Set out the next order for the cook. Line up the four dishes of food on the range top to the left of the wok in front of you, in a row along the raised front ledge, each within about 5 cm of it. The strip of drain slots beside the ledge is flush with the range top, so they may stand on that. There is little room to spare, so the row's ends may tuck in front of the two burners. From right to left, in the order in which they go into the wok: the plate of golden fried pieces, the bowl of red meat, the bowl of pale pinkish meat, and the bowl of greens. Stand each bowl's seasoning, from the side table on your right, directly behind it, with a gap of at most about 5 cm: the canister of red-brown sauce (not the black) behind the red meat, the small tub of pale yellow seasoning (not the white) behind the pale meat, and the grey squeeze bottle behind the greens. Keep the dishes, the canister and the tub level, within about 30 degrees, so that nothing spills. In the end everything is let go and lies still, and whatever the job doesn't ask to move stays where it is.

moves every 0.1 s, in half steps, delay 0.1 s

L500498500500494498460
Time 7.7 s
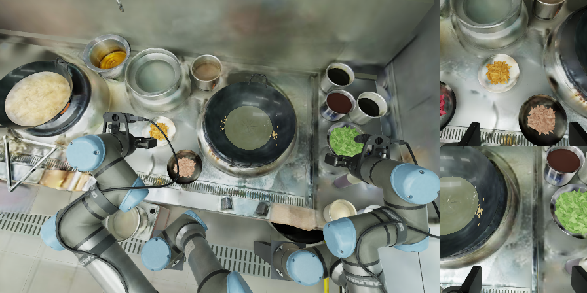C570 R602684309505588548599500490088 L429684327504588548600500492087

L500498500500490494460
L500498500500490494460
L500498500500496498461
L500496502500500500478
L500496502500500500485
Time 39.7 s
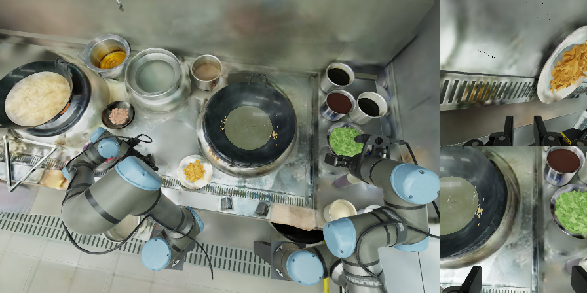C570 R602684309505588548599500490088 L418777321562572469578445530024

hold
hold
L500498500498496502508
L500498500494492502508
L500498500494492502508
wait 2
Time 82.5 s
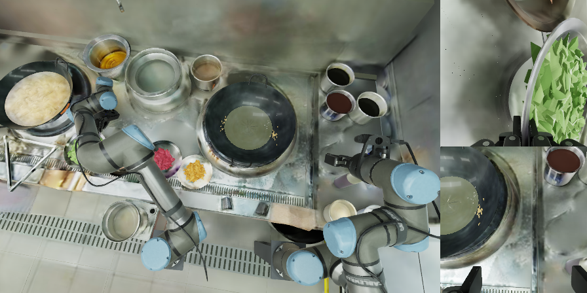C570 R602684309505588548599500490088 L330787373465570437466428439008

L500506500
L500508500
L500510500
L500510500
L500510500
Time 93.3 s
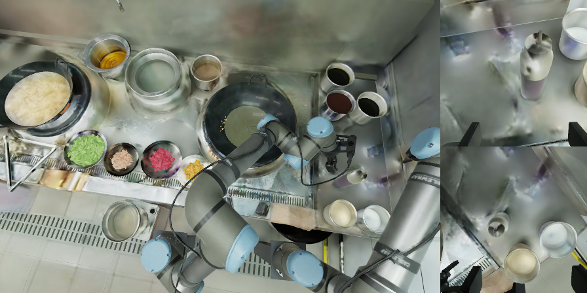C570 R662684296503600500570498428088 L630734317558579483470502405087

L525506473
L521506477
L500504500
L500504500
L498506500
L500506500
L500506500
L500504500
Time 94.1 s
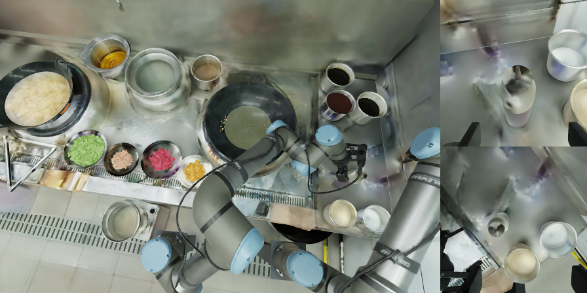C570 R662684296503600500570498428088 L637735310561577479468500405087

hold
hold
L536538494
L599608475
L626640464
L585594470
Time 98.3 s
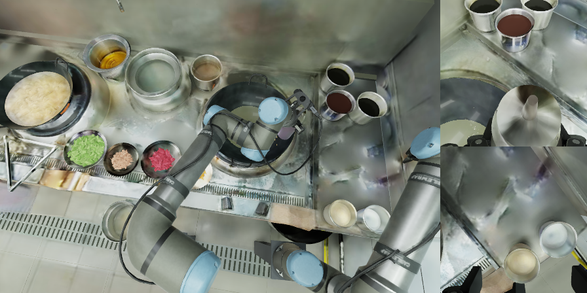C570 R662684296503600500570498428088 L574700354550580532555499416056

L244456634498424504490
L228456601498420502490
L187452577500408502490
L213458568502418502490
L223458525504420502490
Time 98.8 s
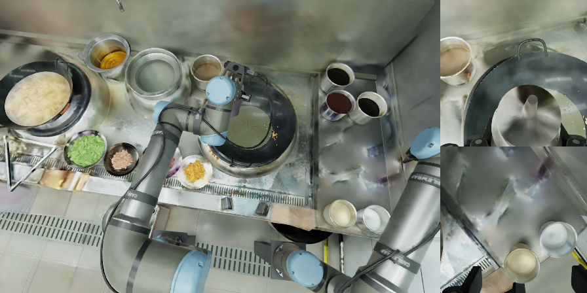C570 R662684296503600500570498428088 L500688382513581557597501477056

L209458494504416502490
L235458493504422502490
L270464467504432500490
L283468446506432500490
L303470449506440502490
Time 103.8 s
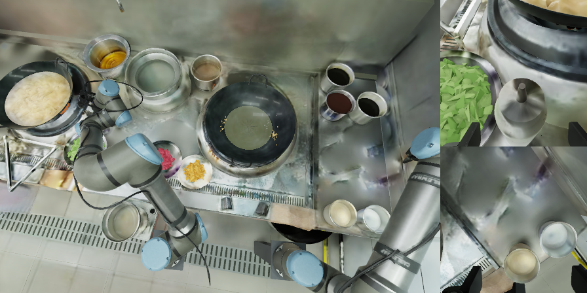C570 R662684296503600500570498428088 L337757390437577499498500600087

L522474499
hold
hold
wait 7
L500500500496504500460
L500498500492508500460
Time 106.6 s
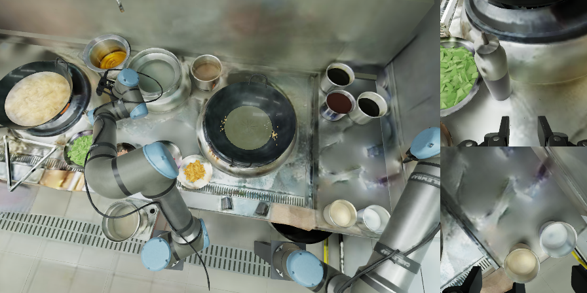C570 R662684296503600500570498428088 L368748400441580509517501599032

L726482535501536484500
L749480514499540484500
L798476488499546480500
L770478487499542482500
L772476457497542482500
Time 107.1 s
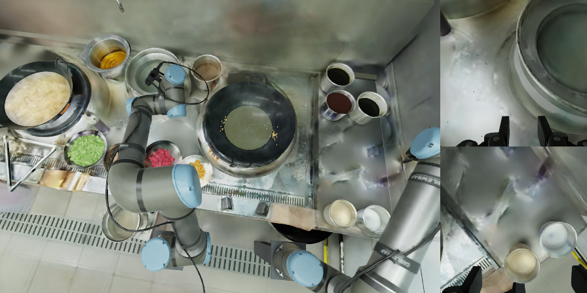C570 R662684296503600500570498428088 L440741406463588529553494584032

L799474420493548480500
L771476423493544482500
L749474396493542482500
L756474364491546482500
L730476375493542484500
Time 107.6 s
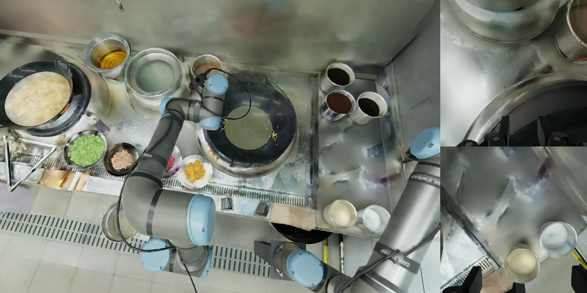C570 R662684296503600500570498428088 L489736391483593533574490567032

L698476362491538484500
L687478343489538484500
L667480358491534488500
L628482370492530490500
L608486375492526492500
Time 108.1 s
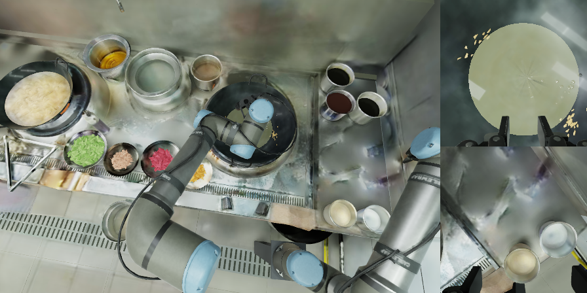C570 R662684296503600500570498428088 L535730360503595529589484542032

L623482348490532490500
L569490403494518494500
L528496455498508496500
L505502486
L498504496
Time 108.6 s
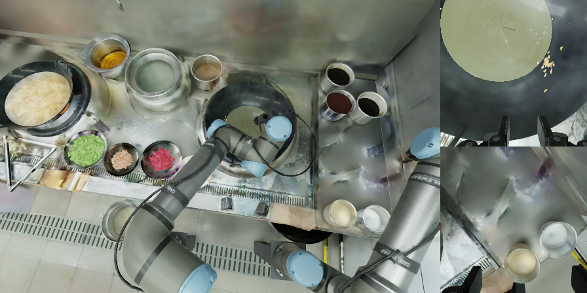C570 R662684296503600500570498428088 L552727340512596524594481529032

L498504496
L498502496
L498502496
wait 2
L523506489498504500500
L584524456496516496500
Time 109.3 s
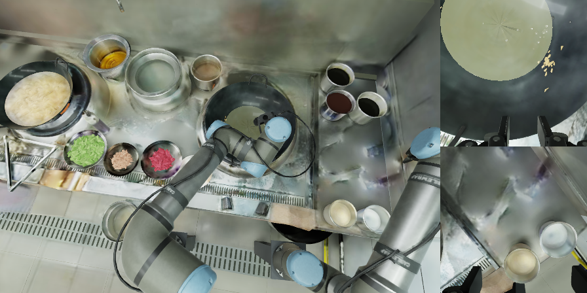C570 R662684296503600500570498428088 L552728339513596524594480529032

L666548402490530492500
L731568345485542489500
L665548384490530492500
L669558352490534492500
L675568313488538493500
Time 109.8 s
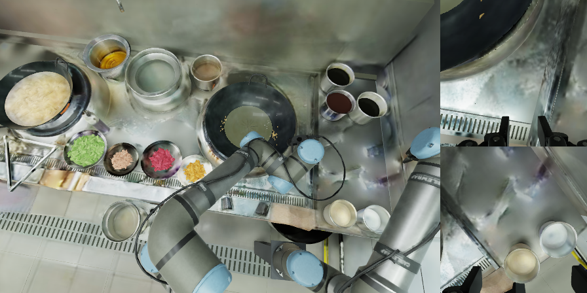C570 R662684296503600500570498428088 L587739315522597512597477509032

L658562328488534495500
L626556336488528497500
L603550347490524496500
L604552337490526496500
L547524426496512498500
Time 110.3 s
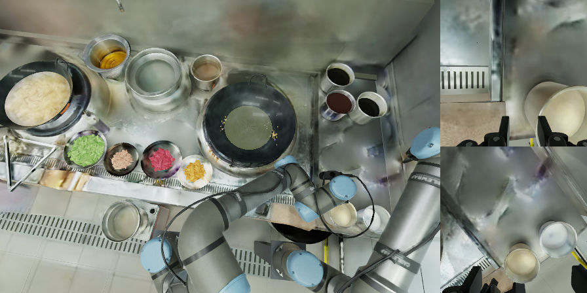C570 R662684296503600500570498428088 L619754272526596496595473486032

L515504483
L504498502
L504498502
L504498502
L504498502
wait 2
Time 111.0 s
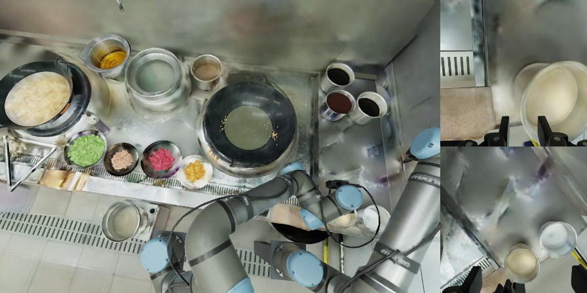C570 R662684296503600500570498428088 L621755270527596495595473485032

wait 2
L512532499
L532596496
L538622494
L524584495
L504526498
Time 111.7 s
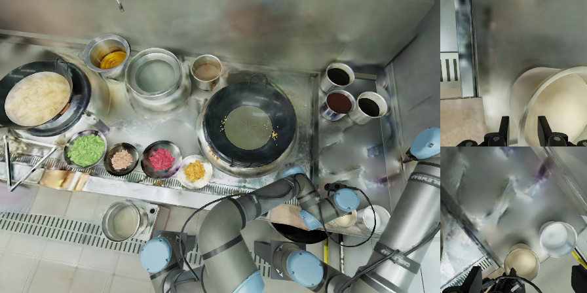C570 R662684296503600500570498428088 L626769270527596495595473485032

L498504500
hold
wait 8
L498498500500500500468
L500498500500500500468
L500498500500500500469
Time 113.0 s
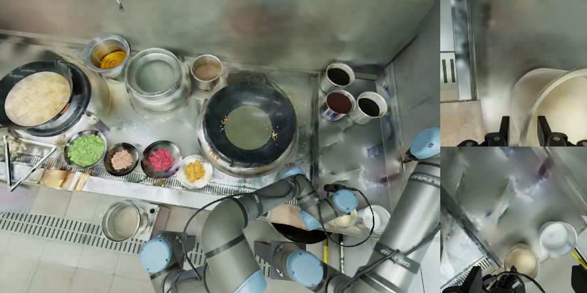C570 R662684296503600500570498428088 L626771270527596495595473485023

L500496500500500500485
L502496500500500498490
L502496500500500498490
L502496500500500498490
hold
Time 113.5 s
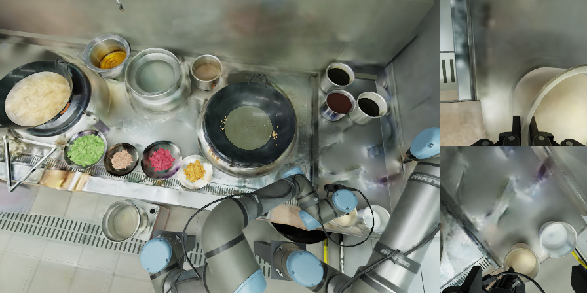C570 R662684296503600500570498428088 L626771270527596495595473485009

L494474498
L478410497
L452334494
L431284487
L425290484
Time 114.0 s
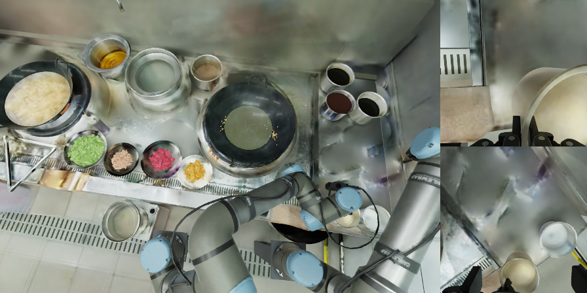C570 R662684296503600500570498428088 L620753269526596495595473485009

L443348485
L472424493
L496476500
L504494502
L504494502
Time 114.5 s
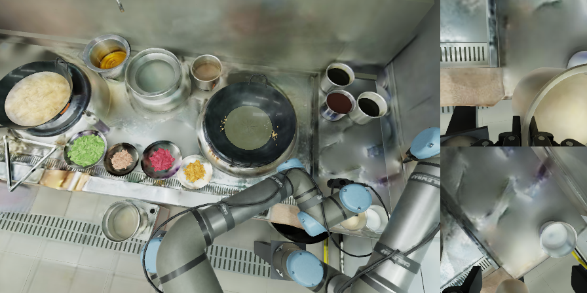C570 R662684296503600500570498428088 L611729266527596495595473485009

L504494502
L504496502
hold
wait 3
L493498514500496502490
L472492553500482502490
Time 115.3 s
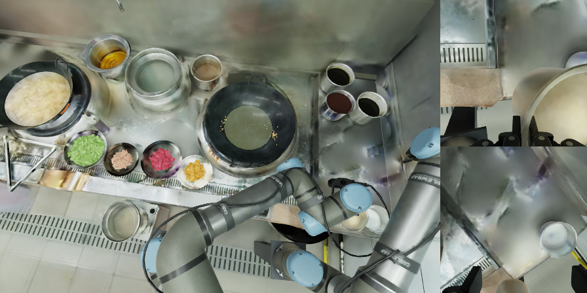C570 R662684296503600500570498428088 L611729267527596495595472485009

L439484613500462504490
L398474669500442502490
L354474707498426504490
L311470727498410504490
L365480649498438504490
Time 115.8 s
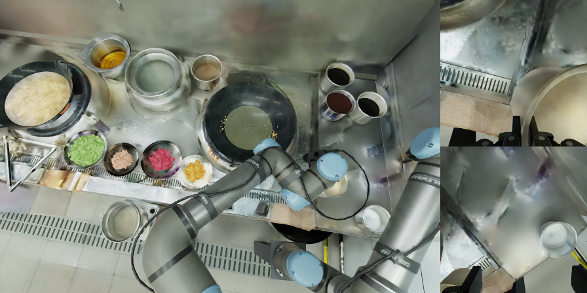C570 R662684296503600500570498428088 L592723299526596505594474522009

L341480646498432504490
L299478654498418504490
L314480641500426504490
L301482616500424502490
L273482605500414500490
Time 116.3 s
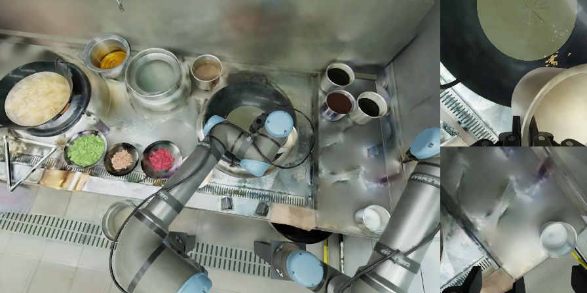C570 R662684296503600500570498428088 L553717333517597517567476570009

L288484596500422500490
L293486566500424500490
L276490549500420500490
L296492542500426502490
L317494519500432500490
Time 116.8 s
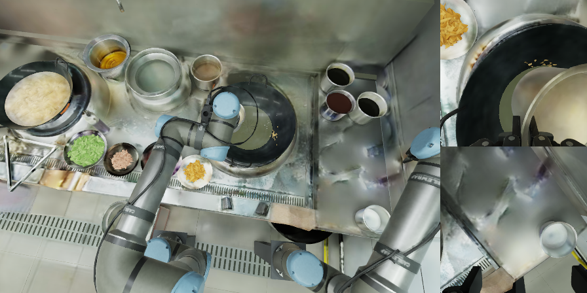C570 R662684296503600500570498428088 L502713352503597525511474596009

L318496501500430500490
L262492495502410500490
L311496479502428502490
L361500477502446500490
L417504480500466500490
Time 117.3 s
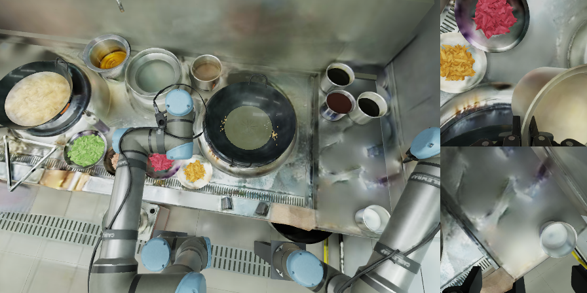C570 R662684296503600500570498428088 L461710353489596525460472587009

L463506488498484500490
L492508492
L500508494
L500506496
L500506496
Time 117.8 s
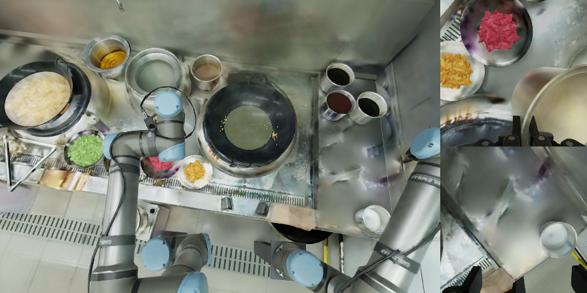C570 R662684296503600500570498428088 L453710351486596524451472583009

L500506496
L500506496
L500504498
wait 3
L490510510500496500490
L466534538500486500490
L427572576500470500490
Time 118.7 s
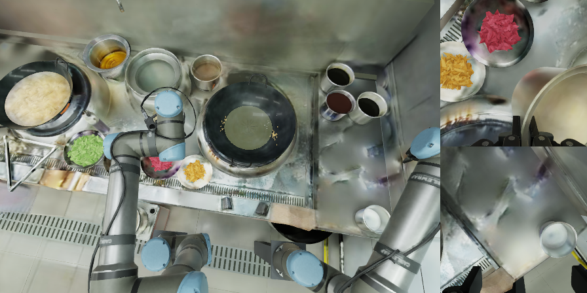C570 R662684296503600500570498428088 L452712352486596523449473582009

L387614605500454498490
L353650619500442498490
L327680614500436500490
L312700595498432500490
L309706571500432500490
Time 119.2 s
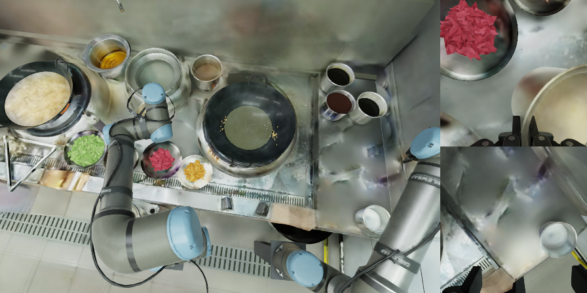C570 R662684296503600500570498428088 L424742374479596516422474557009

L320698545502436500490
L345676523502446502490
L378640506502458502490
L424590502500472502490
L464538502502486502490
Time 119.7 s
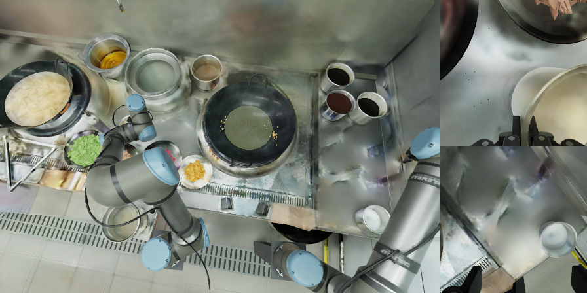C570 R662684296503600500570498428088 L388784380474596505405473517009

L490506504
L494494506
L498496502
L498496504
L498496504
L498496504
L498496504
L498496502
hold
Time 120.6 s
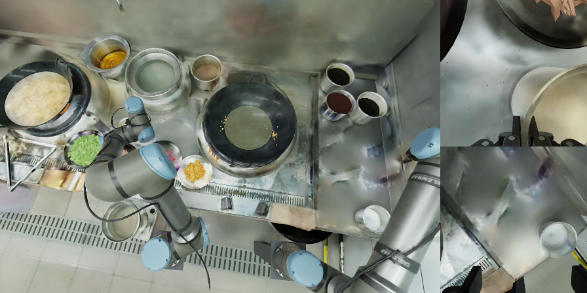C570 R662684296503600500570498428088 L387785381473596505405473515009

L498498500500500500522
L500498500500500500522
L500498500500500500522
L500500500500502500513
hold
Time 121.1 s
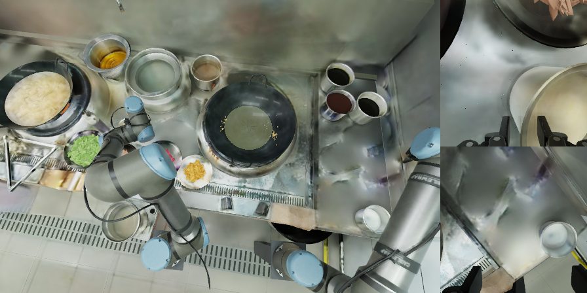C570 R662684296503600500570498428088 L387784381473596505405472515031

hold
hold
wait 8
L506482500
L518432503
L534370502
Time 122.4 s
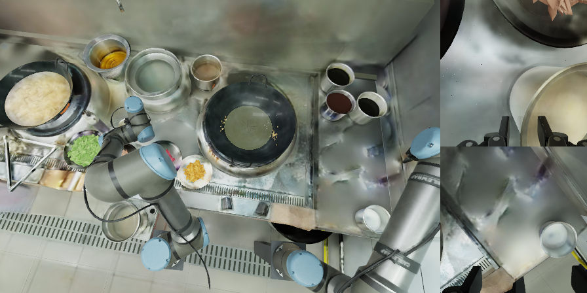C570 R662684296503600500570498428088 L387783380473596505405473516032

L544322504
L546324494
L536368492
L518432497
L504476502
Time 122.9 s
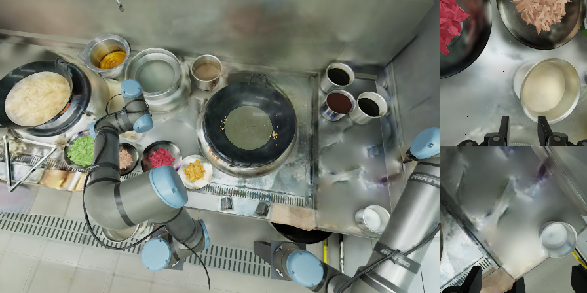C570 R662684296503600500570498428088 L396753379473596504405473516032

L498490504
L498490504
L498490504
L498492504
L498494504
L500496502
L500496502
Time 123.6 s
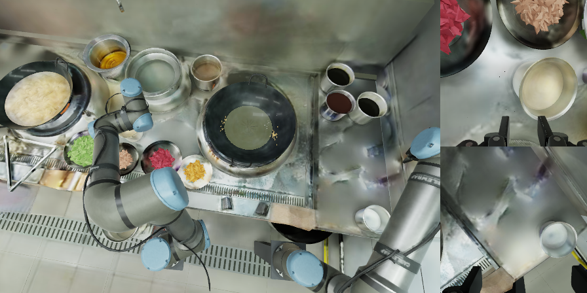C570 R662684296503600500570498428088 L396752379473596505405473516032

hold
hold
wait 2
L493482484500496500500
L479432443500492500500
L463372386500484500500
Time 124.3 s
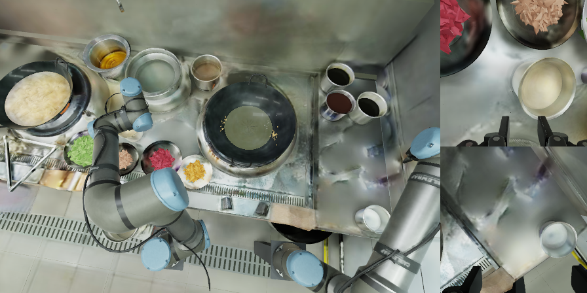C570 R662684296503600500570498428088 L396749378473596505405472514032

L462340334500480500500
L473344315500478500500
L490372328500480500500
L500420378498486498500
L503468440498494498500
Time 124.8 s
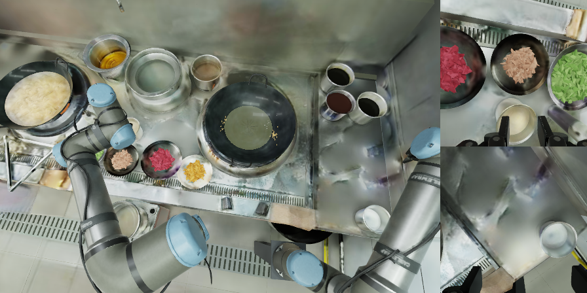C570 R662684296503600500570498428088 L390717344472596502404472500032

L501500482
L502508496
L502508496
L502506498
L502508498
L502506498
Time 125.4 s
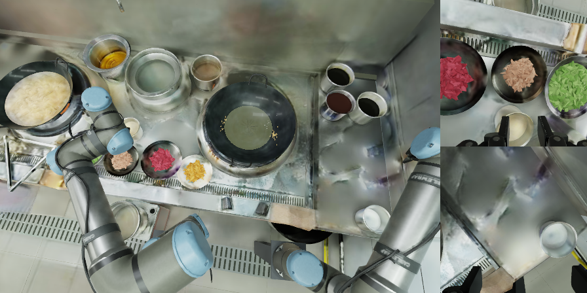C570 R662684296503600500570498428088 L390714339472596501404472499032

L500504498
hold
hold
hold
R500500500500494500460
R500498500498488500460
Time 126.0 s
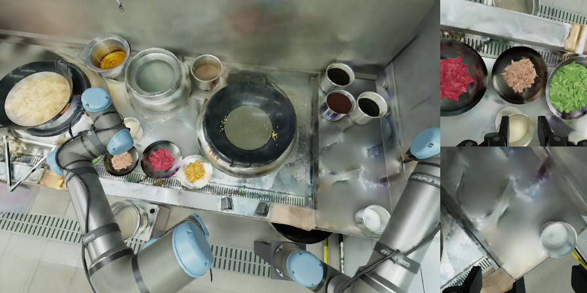C570 R662684296503600500570498428088 L390715339473596500404473499032

R500498500498490500460
R500498500500496500460
R500500500500500500475
R500500500500500500485
R500500500500500500495
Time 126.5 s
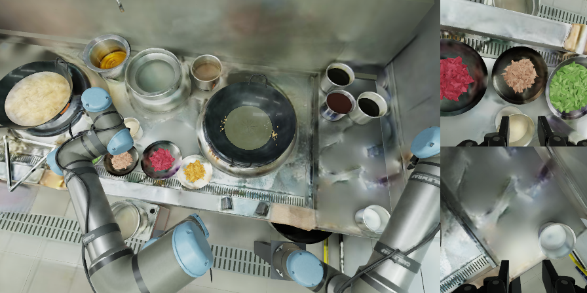C570 R662684296503600500573498432034 L390715339473596500404473499032

hold
hold
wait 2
R500504508500496500500
R508516538500484498500
R514532579500470496500
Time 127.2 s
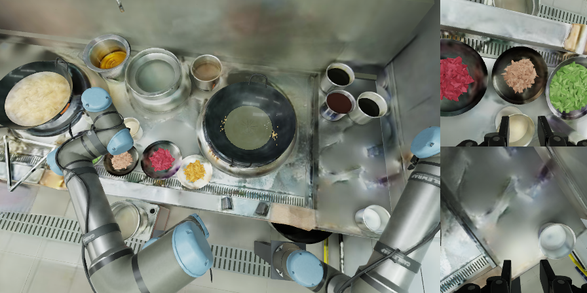C570 R663684297503600500574498433032 L390715339473596500404473499032

R520552625502454494500
R520570659502440492500
R515590688502428490500
R502606704499422488500
R486622715499418488500
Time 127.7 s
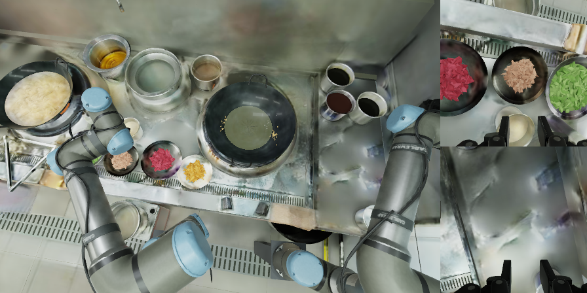C570 R666699328508600503595494469032 L390715339473596500404473499032

R470634716499416488500
R456642710497414486500
R445644695497418486500
R436642675497424486500
R435632647497434488500
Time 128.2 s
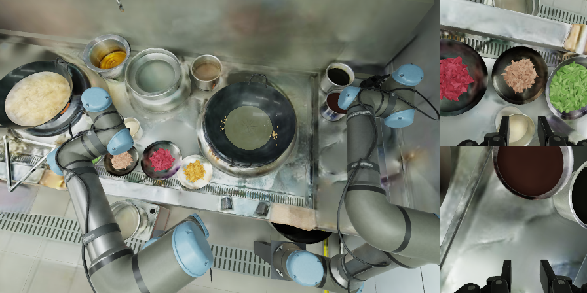C570 R658729375514599509593484533032 L390715339473596500404473499032

R438614619498444490500
R450588586498456492500
R468554554500472496500
R487524525500488498500
R498506508
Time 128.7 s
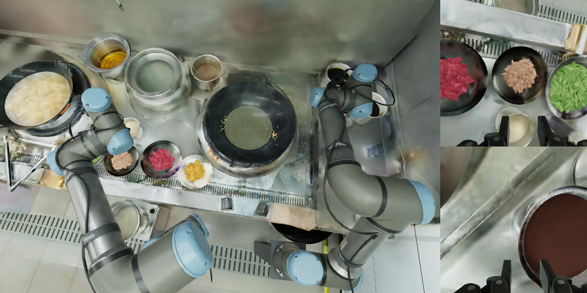C570 R647749396516598513574479564032 L390715339473596500404473499032

hold
hold
hold
R502544510
R511622522
R513656523
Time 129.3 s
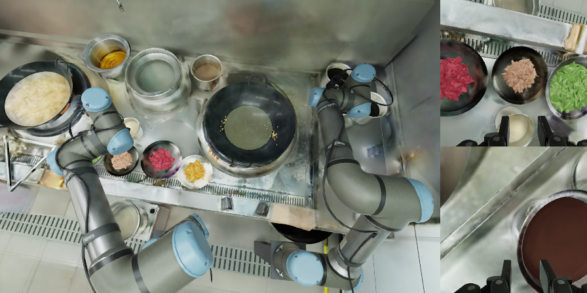C570 R647754398516598514574479564032 L390715339473596500404473499032

R511608512
R504534502
hold
hold
hold
R500500498500500500468
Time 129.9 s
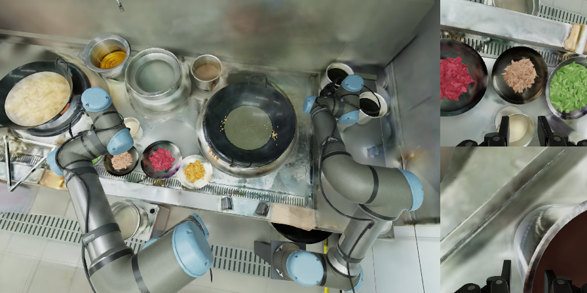C570 R648770400516598514574479564032 L390715339473596500404473499032

R500500498500500500468
R500498500500500500468
R500496502500500500483
R500496502500500498492
R500496502502500498493
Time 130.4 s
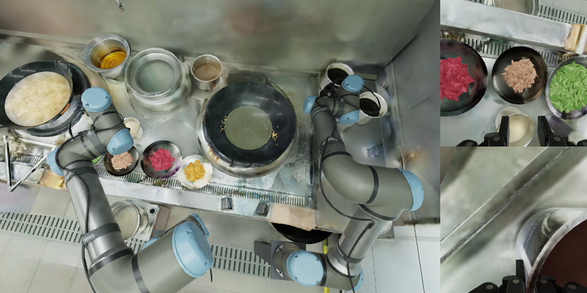C570 R648771400516598513574480564008 L390715339473596500404473499032

R500496504502500498493
hold
hold
hold
R500488500
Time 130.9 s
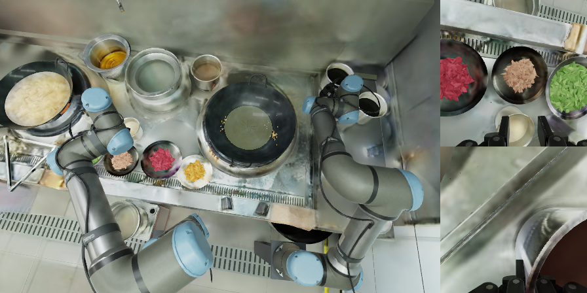C570 R648770400517598513574479564008 L390715339473596500404473499032

R500476500
R500464500
R502472502
R500484500
R500496500
hold
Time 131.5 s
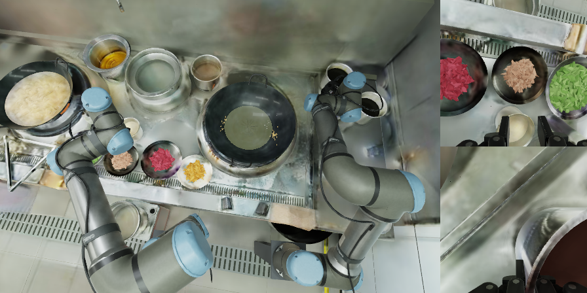C570 R648766400517598514574479564007 L390715339473596500404473499032

hold
hold
R492492498498502500493
R470470495498508502493
R435436489498516502493
R405400480498524502493
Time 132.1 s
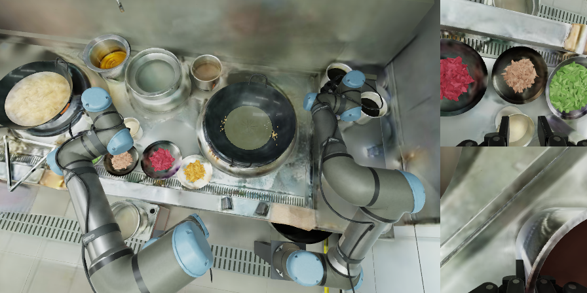C570 R645763399516598512576480562007 L390715339473596500404473499032

R382378468496528500493
R374366452494532498493
R371360440496534496493
R379362430498534496493
R390374423498532494493
